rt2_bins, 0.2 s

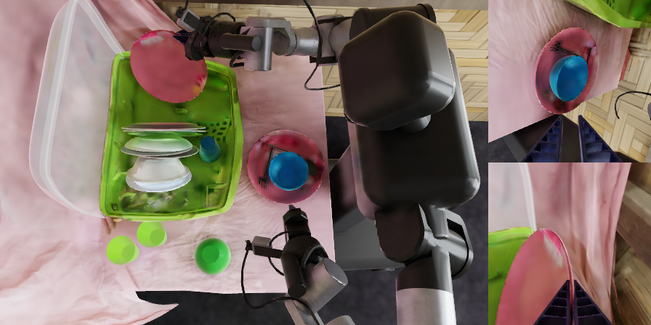R 472 -389 240, 79 -42 -44, -42 -90 12, 6. L 195 98 184, 8 -70 -71, 8 -71 70, 19. Camera 320 284 1261, -1 -28 -96, -100 5 0

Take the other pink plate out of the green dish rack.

0 128 128 129 128 127 128 255 128 128 128 128 128 128 205
